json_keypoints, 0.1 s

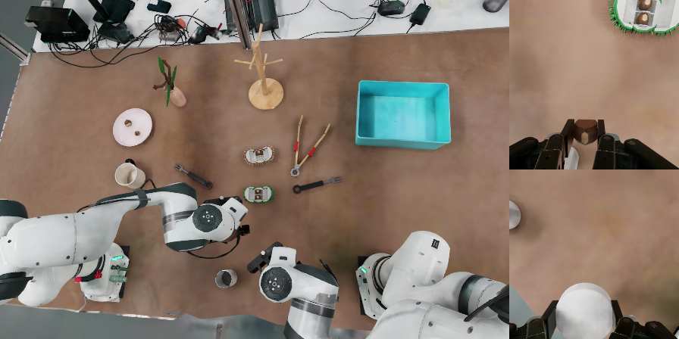R -25 -194 167, 0 0 -100, 65 -76 -1, 60. L 110 -13 146, -2 0 -100, 16 -99 -1, 29. Camera 31 -244 1247, 27 15 -95, 4 -99 -14
{"right": {"points": [-24.3, -194.6, 287.2, -51.0, -163.8, 167.4, 1.2, -224.8, 166.9]}, "left": {"points": [113.4, -13.5, 265.5, 114.5, -37.3, 145.3, 106.4, 11.3, 145.7]}}

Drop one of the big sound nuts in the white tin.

{"right": {"points": [-24.4, -194.9, 287.0, -37.9, -179.3, 167.1, -11.8, -209.8, 166.9]}, "left": {"points": [77.7, -0.1, 272.5, 80.2, -9.5, 152.5, 76.6, 10.2, 152.5]}}
